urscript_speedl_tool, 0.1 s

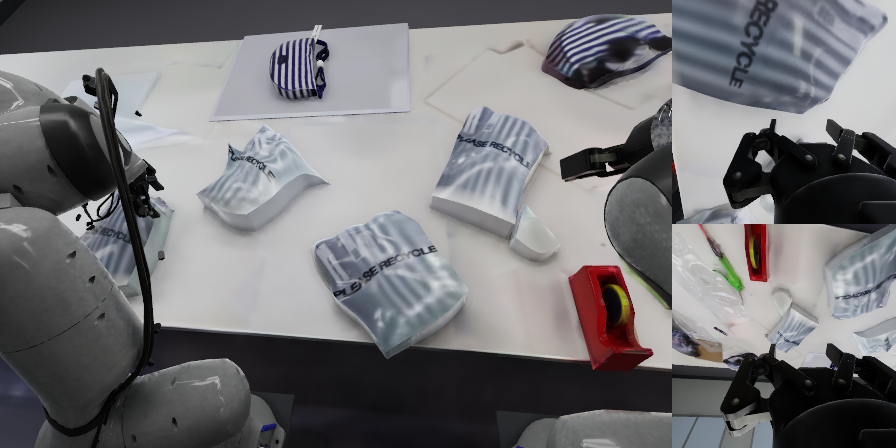R 319 450 337, 3 89 46, -100 3 0, 88. L -593 755 579, 2 100 1, -14 -1 99, 89. Camera 838, -11 84 53, 99 13 0

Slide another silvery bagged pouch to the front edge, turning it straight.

speedl(in_tool([-0.021, 0.142, 0.077, -0.05, 0.06, -0.16]), a=5) # right
rq_move(1) # right
speedl(in_tool([-0.020, 0.016, -0.053, 0.01, 0.04, 0.19]), a=5) # left
rq_move(0) # left
